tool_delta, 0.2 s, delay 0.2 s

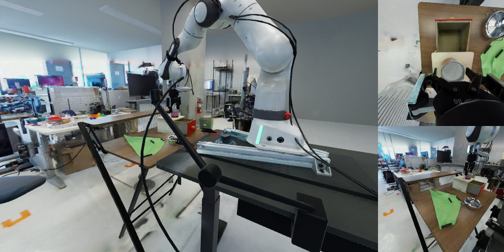R -104 191 1133, 3 100 -1, -50 1 -87, 89. Camera 335, 0 25 97, 100 0 0

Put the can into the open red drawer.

R500502502499497500439
